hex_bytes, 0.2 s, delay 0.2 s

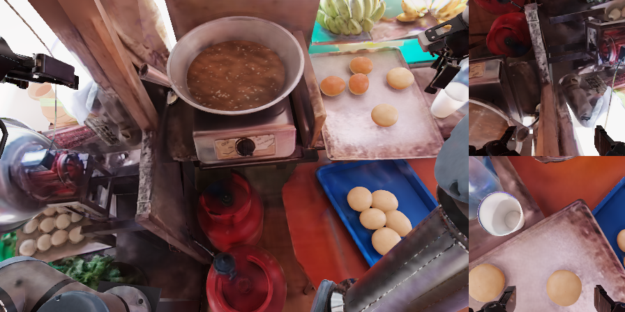R 483 556 502, 0 100 0, -47 0 -88, 87. L -338 345 336, 4 89 46, -100 0 8, 88. Camera 842, -4 88 47, 100 5 0

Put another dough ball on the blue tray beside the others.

75B6CA9E5800800800008800800800800800800000
